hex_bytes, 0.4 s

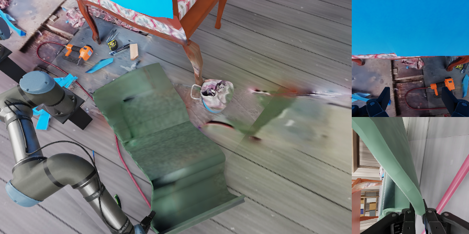R -143 1112 -46, 48 38 79, -8 91 -40, 14. L -966 539 1164, 27 89 38, 82 0 -58, 88. Camera 1188, -2 92 39, 100 3 0

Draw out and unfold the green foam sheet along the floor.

7E98AA85D7027DA805968800800800800800800000
